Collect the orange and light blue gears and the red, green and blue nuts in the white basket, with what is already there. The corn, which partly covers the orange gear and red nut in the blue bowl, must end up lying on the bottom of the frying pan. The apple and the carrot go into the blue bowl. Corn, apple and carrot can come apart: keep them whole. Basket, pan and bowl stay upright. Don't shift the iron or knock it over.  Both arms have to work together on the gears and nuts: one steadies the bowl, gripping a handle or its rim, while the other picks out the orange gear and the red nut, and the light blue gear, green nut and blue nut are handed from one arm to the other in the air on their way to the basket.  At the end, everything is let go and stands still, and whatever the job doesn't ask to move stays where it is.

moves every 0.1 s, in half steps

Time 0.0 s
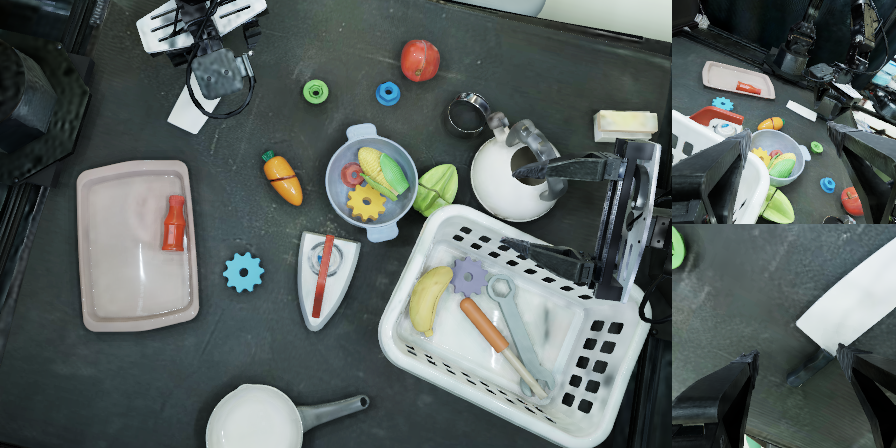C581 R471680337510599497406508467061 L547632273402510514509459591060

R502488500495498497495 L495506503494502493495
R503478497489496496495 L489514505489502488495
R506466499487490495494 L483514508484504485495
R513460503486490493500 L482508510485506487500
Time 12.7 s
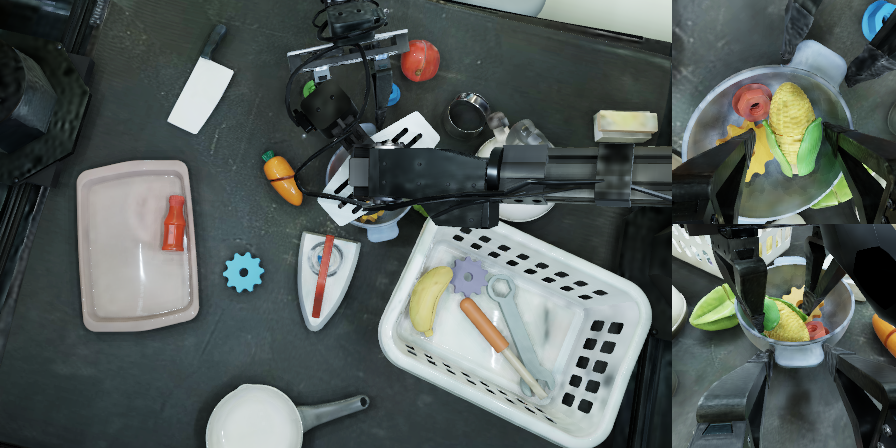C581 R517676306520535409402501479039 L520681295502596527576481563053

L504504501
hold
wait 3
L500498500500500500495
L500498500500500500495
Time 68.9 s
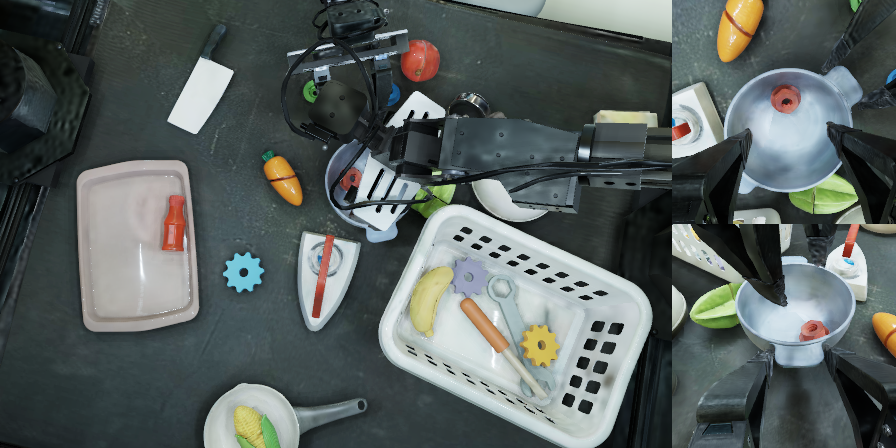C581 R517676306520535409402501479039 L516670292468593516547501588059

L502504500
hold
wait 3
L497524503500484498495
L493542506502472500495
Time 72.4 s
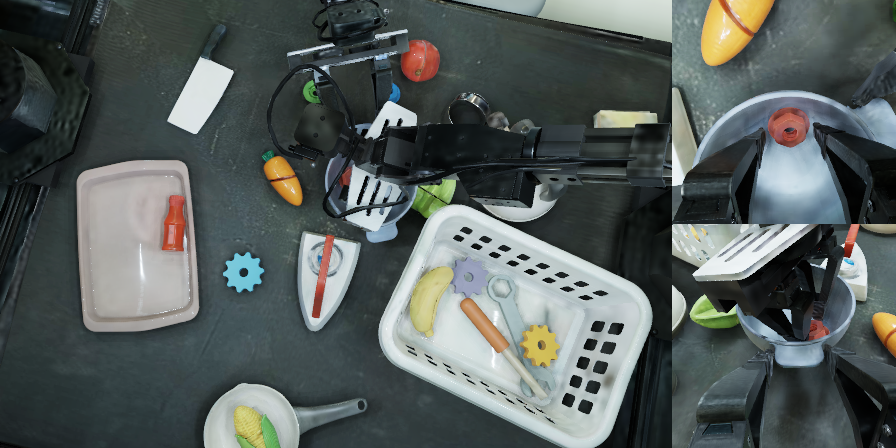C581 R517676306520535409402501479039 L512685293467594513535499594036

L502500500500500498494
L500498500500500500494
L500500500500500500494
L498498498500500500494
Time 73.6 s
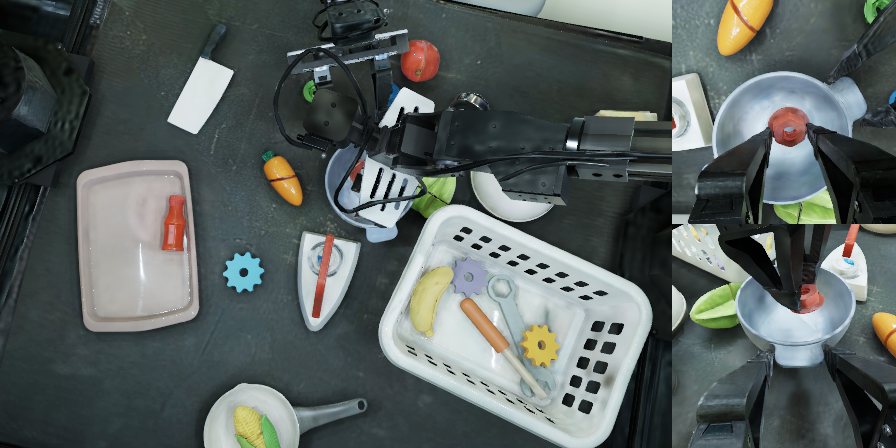C581 R517676306520535409402501479039 L515673293468594513535499594026

L543392445499478496500
L548406422499466494500
L551420407499458494500
L556432401498456492500
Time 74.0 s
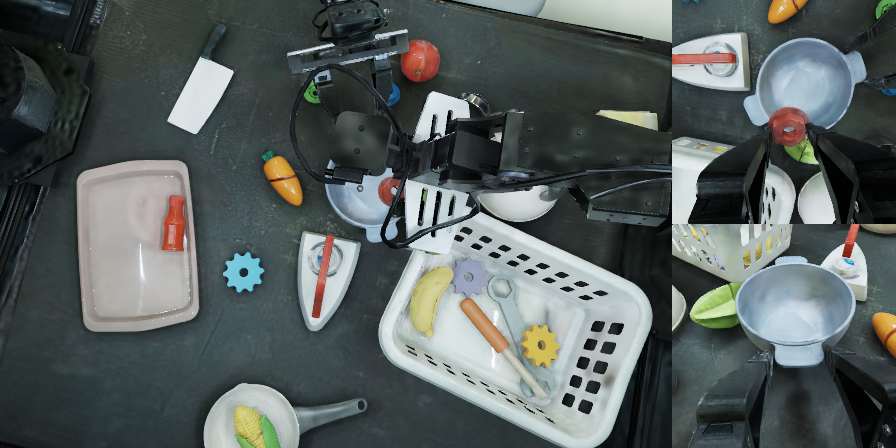C581 R517676306520535409402501479039 L524653280468594507515498599026

L559442405498458490500
L559446407498458490500
L558450409498456492500
L555452414496456493500
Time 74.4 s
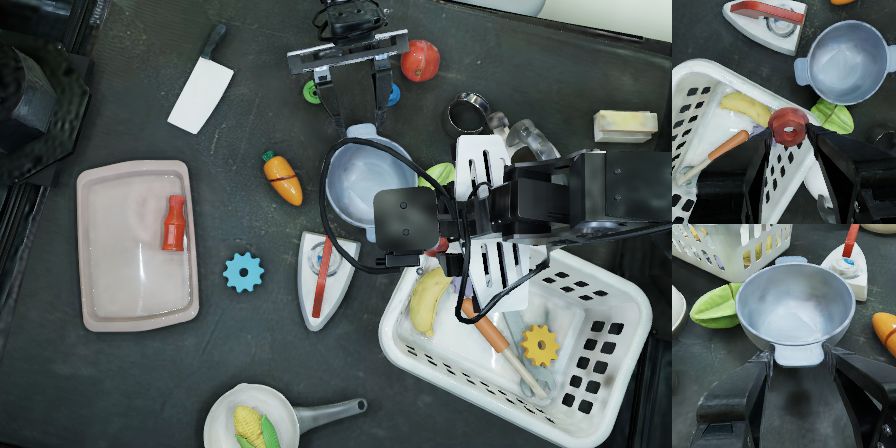C581 R517676306520535409402501479039 L534642265470595498488498599026

L537472445497472495500
L518490471499488496500
L504498489
L503502493
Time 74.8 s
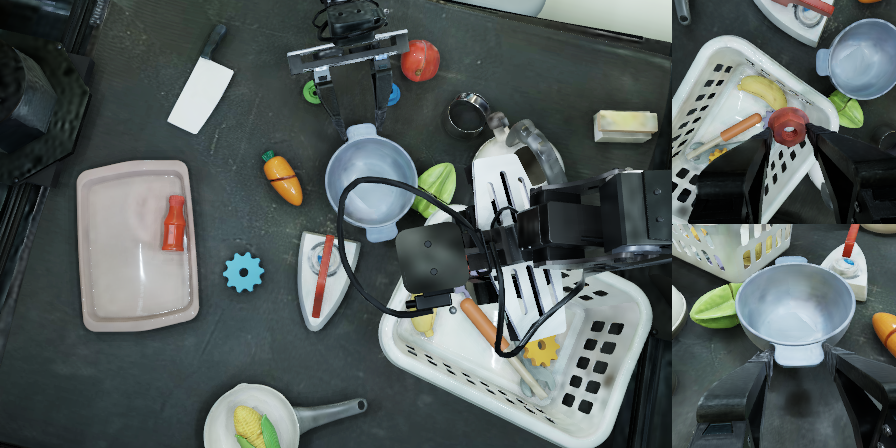C581 R517676306520535409402501479039 L537639260472596495480499598026

L501502494
L499502494
L499502496
hold
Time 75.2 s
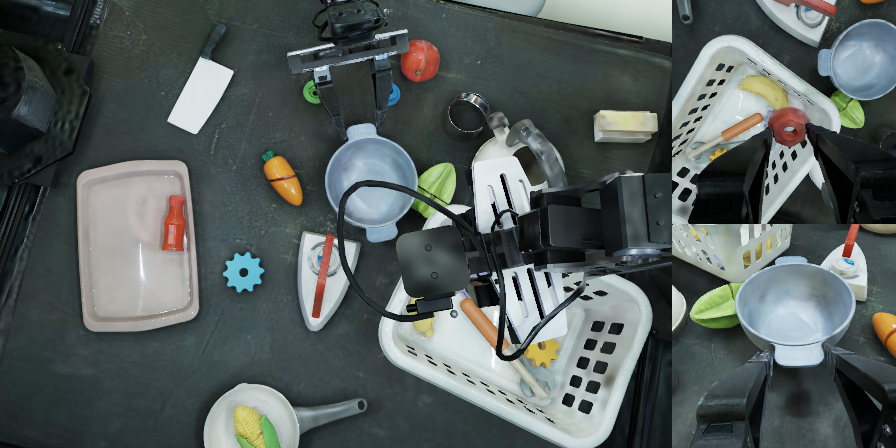C581 R517676306520535409402501479039 L537639259472596495479499598026

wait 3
L499514494500496500500
L495546477500488498500
L496590456497476497500
L506632437497468495500
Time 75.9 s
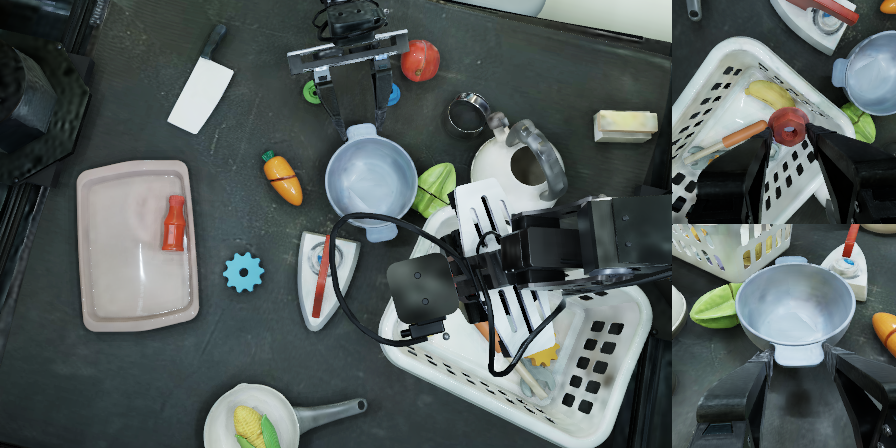C581 R517676306520535409402501479039 L536648254473596492470499595026

L519652430499464494500
L536656431501464494500
L548644440501468494500
L550618458501474494500
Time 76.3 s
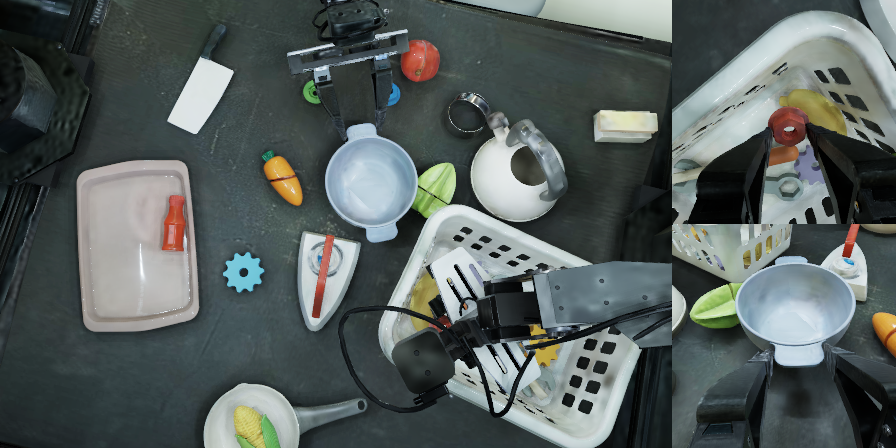C581 R517676306520535409402501479039 L540673242477596487449500586026

L542580476501484496500
L527544492501494496500
L518522500
L513512501
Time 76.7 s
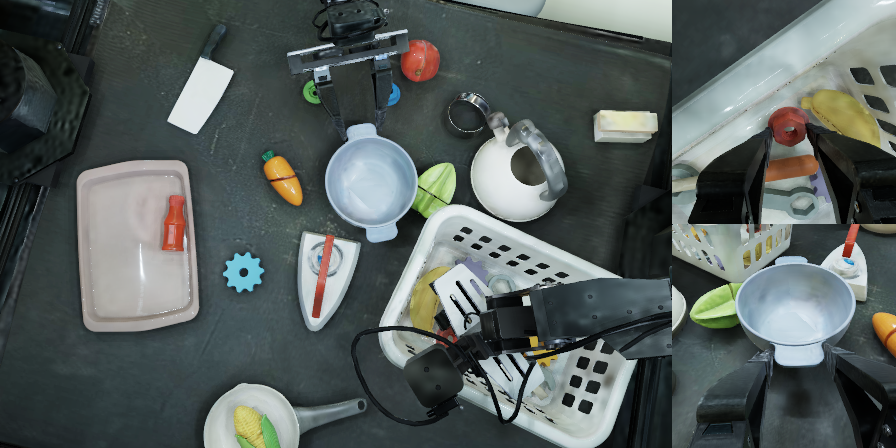C581 R517676306520535409402501479039 L543679240478597486445500584026

L513512501
L513510503
L513510503
L509506502
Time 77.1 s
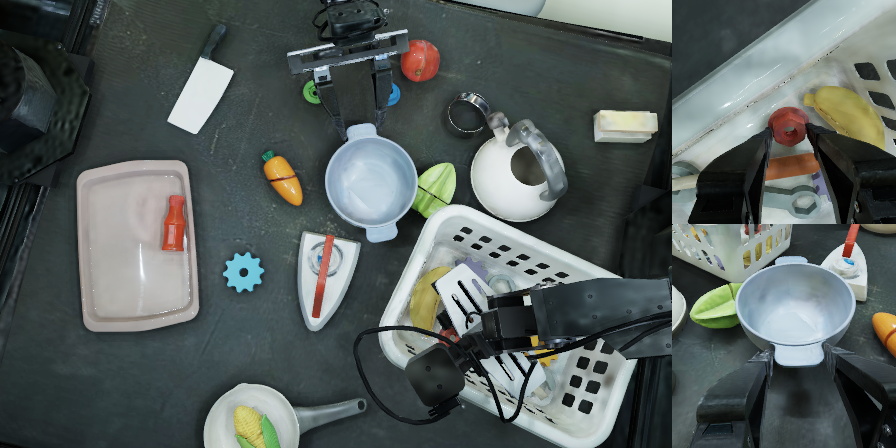C581 R517676306520535409402501479039 L544680240479597486445500584026

L504504501
L504504501
hold
hold
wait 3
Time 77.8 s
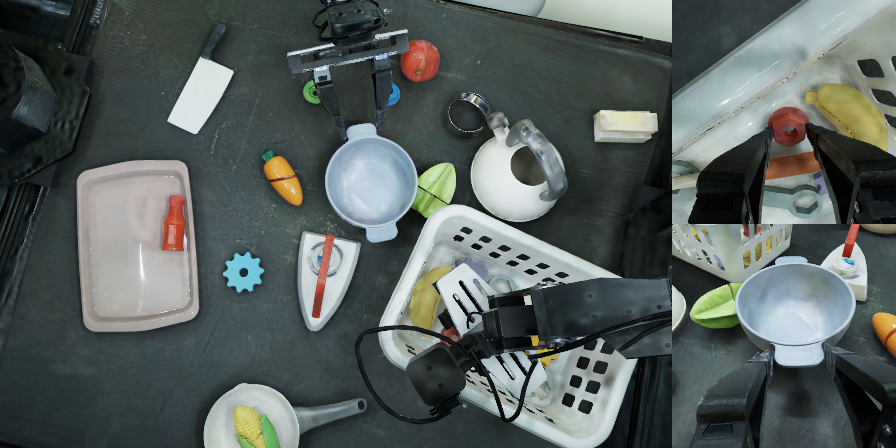C581 R517676306520535409402501479039 L545681240480597486445500584026

R500500498500500500514 L500500500500500500517
R500498500500498500514 L500500500500500500517
R500500500500500500509 L498500500498500502510
hold
